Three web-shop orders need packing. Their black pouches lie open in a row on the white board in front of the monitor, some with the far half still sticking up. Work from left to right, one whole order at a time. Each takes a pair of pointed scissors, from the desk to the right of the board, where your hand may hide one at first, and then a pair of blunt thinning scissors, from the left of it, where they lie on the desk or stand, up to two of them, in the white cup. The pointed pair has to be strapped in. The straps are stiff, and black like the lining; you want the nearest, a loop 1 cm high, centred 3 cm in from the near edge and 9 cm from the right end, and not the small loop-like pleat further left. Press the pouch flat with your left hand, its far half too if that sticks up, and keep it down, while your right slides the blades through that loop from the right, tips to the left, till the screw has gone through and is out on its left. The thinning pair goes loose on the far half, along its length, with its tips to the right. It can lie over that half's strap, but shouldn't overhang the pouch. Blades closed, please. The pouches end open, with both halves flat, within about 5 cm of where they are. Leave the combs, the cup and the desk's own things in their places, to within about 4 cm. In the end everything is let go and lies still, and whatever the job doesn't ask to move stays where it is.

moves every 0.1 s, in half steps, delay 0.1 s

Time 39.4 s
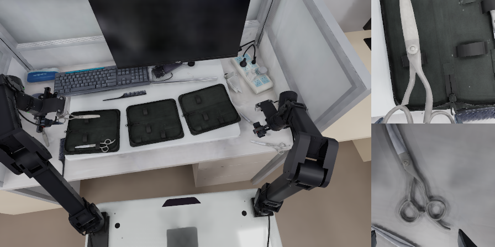C563 R584721355492597521593499536070 L380694359536592516498518402057

L554538543500522478490
L546522526500516482490
L534526519499512486490
L532538519499512486490
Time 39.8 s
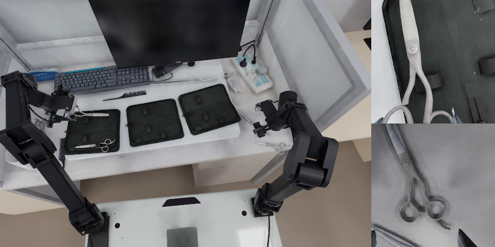C563 R584721355492597521593499536070 L387701367545589511488518402057

L525550512499508488490
L518546506501502492490
L514532503503500494490
L510522503
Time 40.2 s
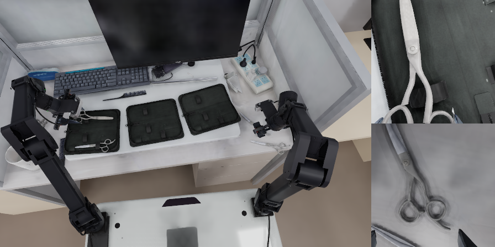C563 R584721355492597521593499536070 L389711368548587508485517403057

L510508501503500494514
L508502501500500496514
L508502499498500498511
L508498497
